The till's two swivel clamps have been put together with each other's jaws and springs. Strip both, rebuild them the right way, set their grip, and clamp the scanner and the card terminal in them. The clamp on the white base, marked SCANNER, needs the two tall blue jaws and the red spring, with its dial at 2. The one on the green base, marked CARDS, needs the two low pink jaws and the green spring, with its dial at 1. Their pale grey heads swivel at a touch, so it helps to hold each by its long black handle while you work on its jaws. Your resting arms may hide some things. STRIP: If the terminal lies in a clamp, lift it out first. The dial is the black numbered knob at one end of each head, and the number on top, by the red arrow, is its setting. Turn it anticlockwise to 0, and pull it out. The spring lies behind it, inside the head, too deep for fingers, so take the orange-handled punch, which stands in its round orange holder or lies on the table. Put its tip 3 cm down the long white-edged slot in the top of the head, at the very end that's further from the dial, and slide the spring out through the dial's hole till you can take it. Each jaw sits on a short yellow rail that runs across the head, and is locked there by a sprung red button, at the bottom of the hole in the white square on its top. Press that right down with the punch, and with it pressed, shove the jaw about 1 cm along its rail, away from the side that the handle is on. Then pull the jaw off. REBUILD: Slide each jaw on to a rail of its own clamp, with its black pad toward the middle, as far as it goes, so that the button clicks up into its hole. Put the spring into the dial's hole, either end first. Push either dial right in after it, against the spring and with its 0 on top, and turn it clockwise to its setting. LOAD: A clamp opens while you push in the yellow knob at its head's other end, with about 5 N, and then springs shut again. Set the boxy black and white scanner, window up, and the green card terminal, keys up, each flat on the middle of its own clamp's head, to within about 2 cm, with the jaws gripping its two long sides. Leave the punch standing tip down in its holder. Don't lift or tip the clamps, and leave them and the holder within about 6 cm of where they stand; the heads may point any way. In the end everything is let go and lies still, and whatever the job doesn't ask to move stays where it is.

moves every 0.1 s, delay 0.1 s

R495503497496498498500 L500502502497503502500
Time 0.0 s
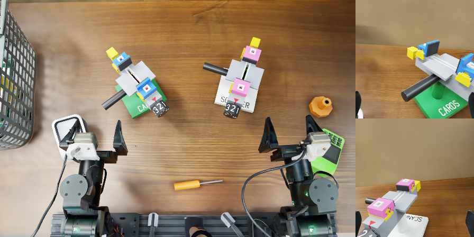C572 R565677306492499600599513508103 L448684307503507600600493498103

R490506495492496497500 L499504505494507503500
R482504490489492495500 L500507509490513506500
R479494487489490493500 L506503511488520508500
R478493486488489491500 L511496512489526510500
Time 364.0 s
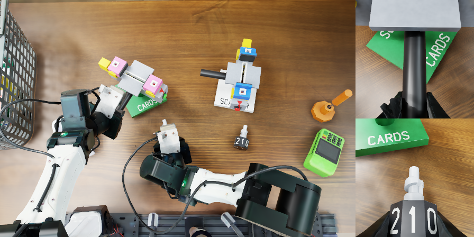C572 R489719306483559579597497523040 L457706321532575557587500451020

R494484502502500503490
R495487502
R495487502502500503490
R495487502502500503490
R496488502
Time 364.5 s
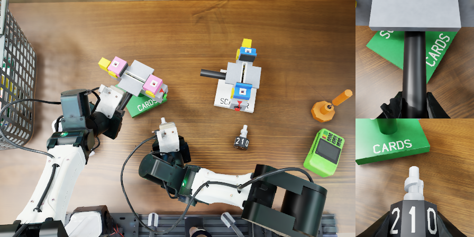C572 R489718306483558580597497523040 L457706321532575557587500451020

R496490502
R498495501
hold
hold
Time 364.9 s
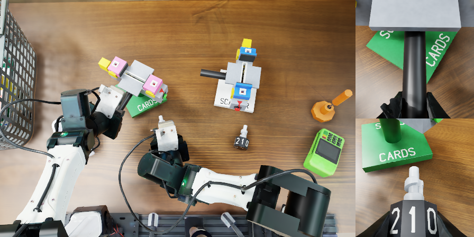C572 R488715306481557580597499523040 L457706321532575557587500451020

hold
R505500498502498497490
R509499495504495494490
R517498494507490490490
R526501491509486486490
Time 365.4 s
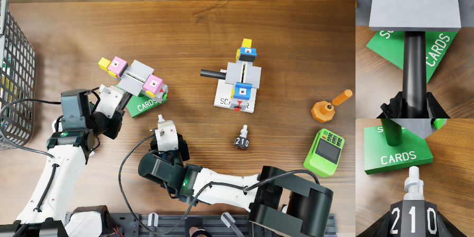C572 R489712306478553582596496528040 L457706321532575557587500451020

R531503492509484481490
R533503495510483479490
R531501500510481479490
R531502503510480478490
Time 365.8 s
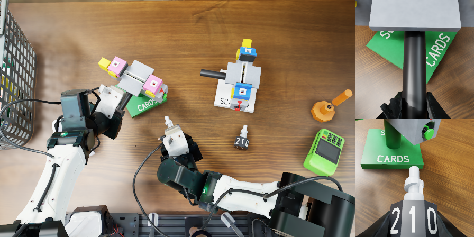C572 R498709306472545585589479540040 L457706321532575557587500451020

R528503505509479477490
R524503506509478476490
R519503508508478477490
R514503510508477478490
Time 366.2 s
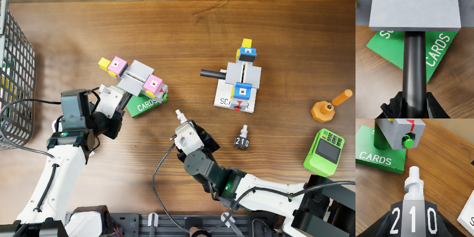C572 R507705311468541585579461548040 L457706321532575557587500451020

R508504511508476478490
R503505511508475479490
R497506509508474479490
R492506508508474480490
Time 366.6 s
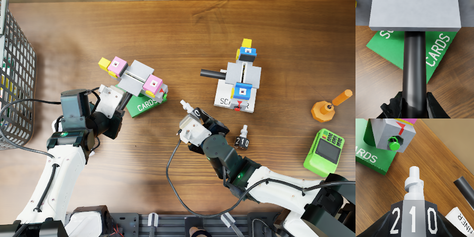C572 R511703318462539584560442555040 L457706321532575557587500451020

R490507502506479486490
R484507502505482489490
R482508503503485491490
R483508506502487492490
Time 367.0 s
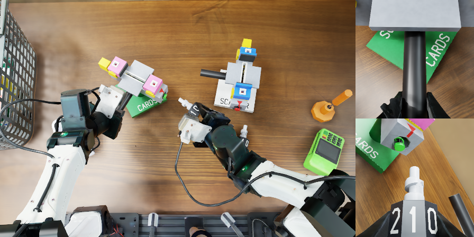C572 R509703321455540580542430558040 L457706321532575557587500451020

R487506504501490495490
R488507502500492497490
R488509501499494499490
R487509502498495500490
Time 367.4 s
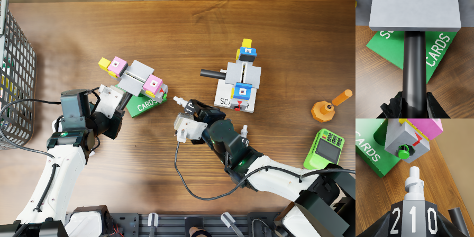C572 R507703323452539579536428558040 L457706321532575557587500451020

R487509502498496500490
R487508502498496500490
R489508500498496500490
R492508499498497500490
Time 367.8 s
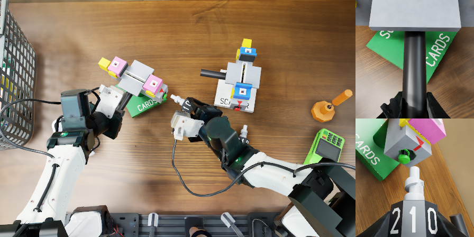C572 R505703325452539578536427558040 L457706321532575557587500451020

R493508498498497501490
R494509497498497501490
R493509497498496500490
R494509497497496500490
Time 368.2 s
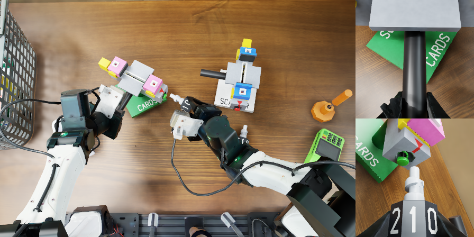C572 R505703325452539579536427558040 L457706321532575557587500451020

R495508497497497500490
R496503498
R497502498
R498501499
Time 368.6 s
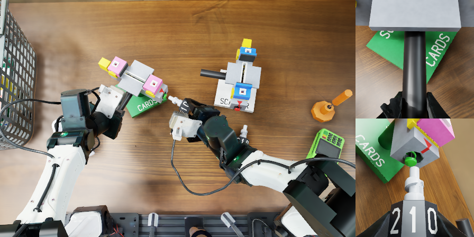C572 R504704324450540577534428560040 L457706321532575557587500451020

hold
hold
hold
hold
R498501501
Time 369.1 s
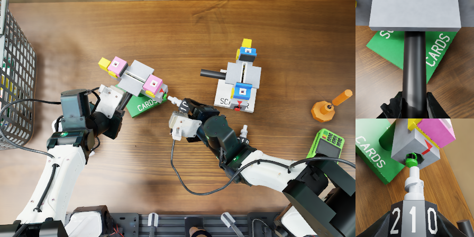C572 R504705324450541576535429561040 L457706321532575557587500451020

R496502503500499501490
R497502503
R496501504
R495497506
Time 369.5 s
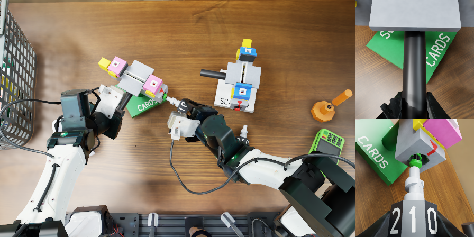C572 R502706325449542575534429562040 L457706321532575557587500451020

R496496506
R498497503
R500498502
R500498501
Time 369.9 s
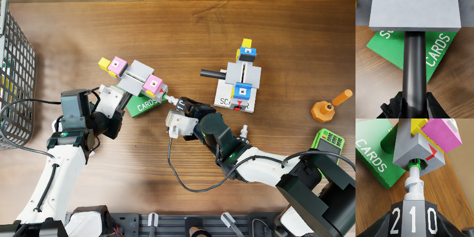C572 R501706326449541575534429562040 L457706321532575557587500451020

R500498501
R500498501
R500498501
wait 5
R498500502
R494499505501499501490
R491499506
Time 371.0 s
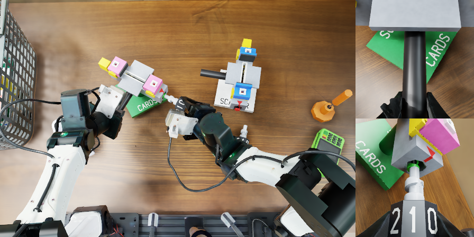C572 R501705326448540576535429561040 L457706321532575557587500451020

R491499506
R494499503
R493499502
R492500502
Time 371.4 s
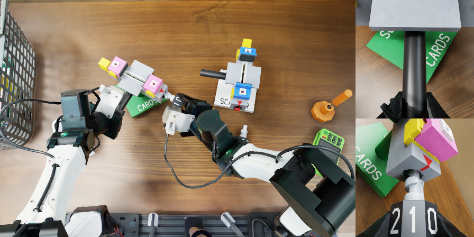C572 R498705329448539576535429561040 L457706321532575557587500451020

R494501501
R493500501
R492499502
R493499503
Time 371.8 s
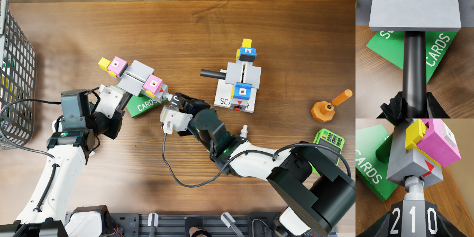C572 R496705329447539575535429561040 L457706321532575557587500451020

R496499502
hold
hold
hold
R496499502
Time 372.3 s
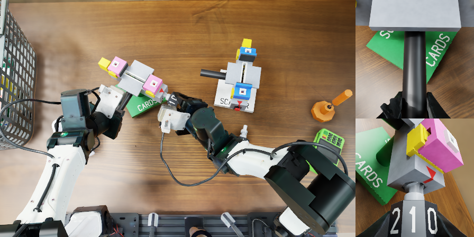C572 R495705329447539575534429561040 L457706321532575557587500451020

R494499503
R493499504
R492499504
R494499503
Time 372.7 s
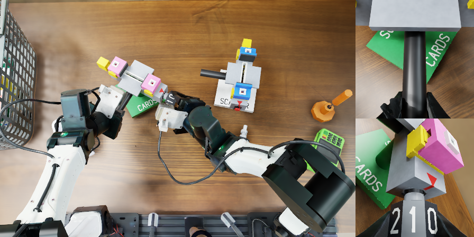C572 R493705331447539575534429562040 L457706321532575557587500451020

R494499503
R494499503
R494499503
R496499502
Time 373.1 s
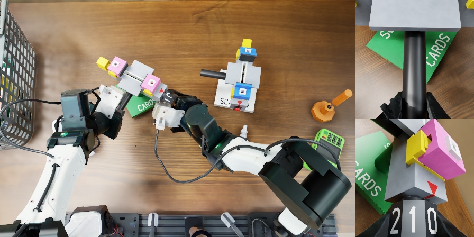C572 R492705332447539575534429561040 L457706321532575557587500451020

R498499501
hold
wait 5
R499499500496500502490
R499499500493500504490
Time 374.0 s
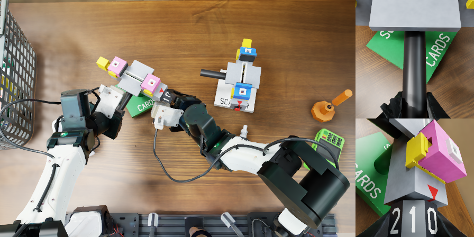C572 R491705332448541575535430562040 L457706321532575557587500451020

R500499499487500508490
R501499499483500511490
R499499498479498513490
R499499498478498515490
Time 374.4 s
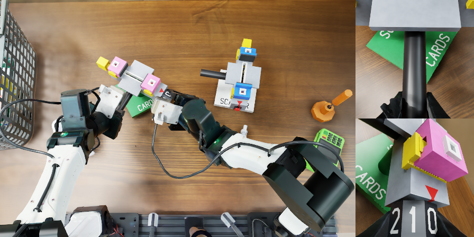C572 R491705331446547569540442571040 L457706321532575557587500451020

R498499498478498515490
R498499497478499515490
R498499498477499515490
R498499498477499515490
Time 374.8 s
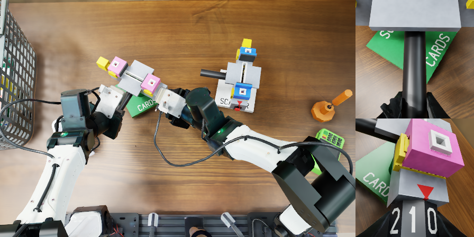C572 R491705331438555556547468582040 L457706321532575557587500451020

R498499497478499515490
R498499497479499515490
R498499497482499513490
R499499498484498511490
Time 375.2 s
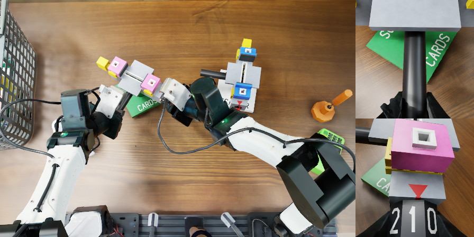C572 R490705330432557546550491586040 L457706321532575557587500451020

R499498498490498507490
R499498498494498505490
R499499499497499503490
R500499499498499502490
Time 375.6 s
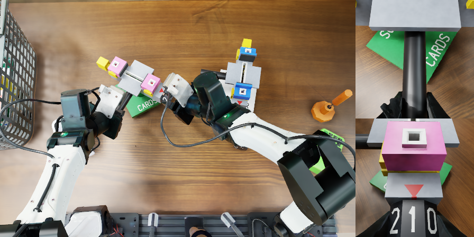C572 R490705330430557543551498586040 L457706321532575557587500451020

hold
hold
hold
hold
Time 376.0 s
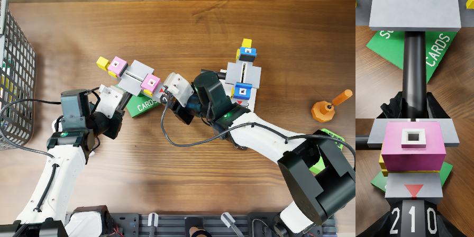C572 R490705330429557542550499586040 L457706321532575557587500451020

hold
hold
hold
hold
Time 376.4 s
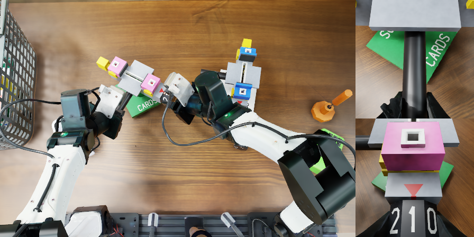C572 R490705330429557541550500587040 L457706321532575557587500451020

R500499500500500500524
R500499500500500500524
R501500500500500500516
R503505498
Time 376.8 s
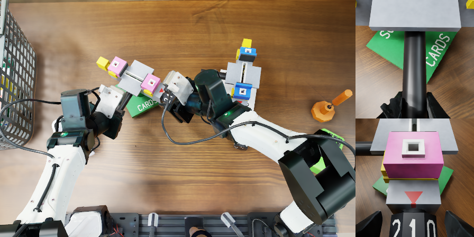C572 R489703330427555541549500587062 L457706321532575557587500451020

R503506498
R503506498
R504506498
R503506498
R510498494
R518490490
R522481488499507499521
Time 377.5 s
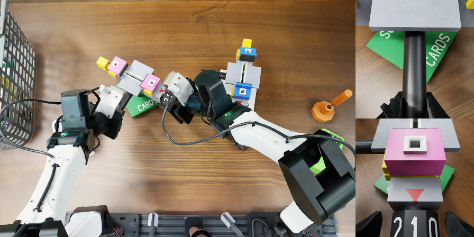C572 R491705328429558540549501587062 L457706321532575557587500451020

R522470490501513501521
R523477490500519500510
R525489489498525499500
R530500485496528498500
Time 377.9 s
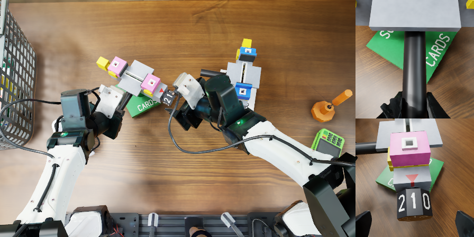C572 R498697325434557550561501579083 L457706321532575557587500451020

R536504483496530498500
R542504483497531499500
R543504483498530499500
R535504488498525500500
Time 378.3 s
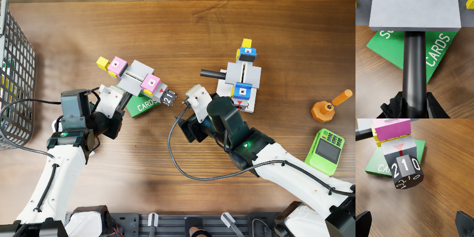C572 R508699317451561562579502561083 L457706321532575557587500451020

R535505487499523500500
R538508484498523499500
R536508483499521499500
R536507485500523500500
